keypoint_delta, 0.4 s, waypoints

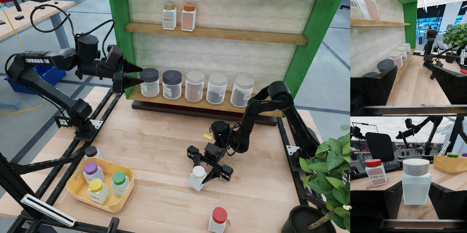R 92 663 422, -60 14 -78, -79 1 61, 44. L -122 390 666, 95 26 16, 16 2 -99, 74. Camera 717, 1 66 75, 100 -1 0

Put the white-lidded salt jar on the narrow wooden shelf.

R550401487395501590460503597 L475508493450566441497566452
